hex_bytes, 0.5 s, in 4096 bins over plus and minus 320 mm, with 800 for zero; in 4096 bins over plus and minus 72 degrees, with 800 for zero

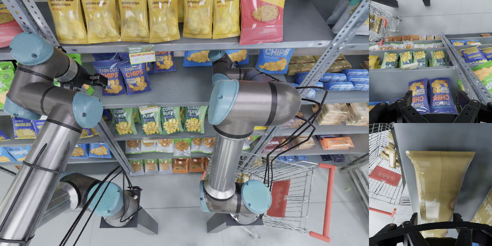R 331 837 752, 61 79 4, -6 0 100, 70. L -343 569 521, 1 89 45, -100 1 1, 88. Camera 877, 1 85 53, 100 -1 0

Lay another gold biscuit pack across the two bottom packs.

7D675F7667D27277BF347800800800800800800000
